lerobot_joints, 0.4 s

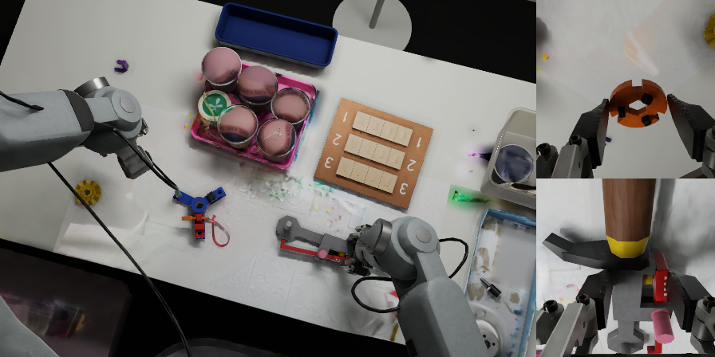R joints -59 72 -3 86 129 30 67, 325 -67 19, 2 25 -97, -100 6 0, 43. L joints -18 -35 102 -90 20 9 42, 412 397 117, 17 20 -97, -72 69 1, 48. Camera 142 42 1317, 22 6 -97, 26 -97 0
{"right_j1.pos": -59.2, "right_j2.pos": 72.1, "right_j3.pos": -3.4, "right_j4.pos": 85.6, "right_j5.pos": 128.9, "right_j6.pos": 29.6, "right_j7.pos": 66.7, "right_grip.pos": 42, "left_j1.pos": -18.3, "left_j2.pos": -35.3, "left_j3.pos": 101.8, "left_j4.pos": -90.3, "left_j5.pos": 20.0, "left_j6.pos": 8.7, "left_j7.pos": 41.5, "left_grip.pos": 47}

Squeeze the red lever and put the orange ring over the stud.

{"right_j1.pos": -59.2, "right_j2.pos": 72.2, "right_j3.pos": -3.4, "right_j4.pos": 85.6, "right_j5.pos": 128.9, "right_j6.pos": 29.6, "right_j7.pos": 66.7, "right_grip.pos": 0, "left_j1.pos": -20.3, "left_j2.pos": -42.0, "left_j3.pos": 106.4, "left_j4.pos": -104.4, "left_j5.pos": 26.0, "left_j6.pos": 15.9, "left_j7.pos": 43.9, "left_grip.pos": 4}
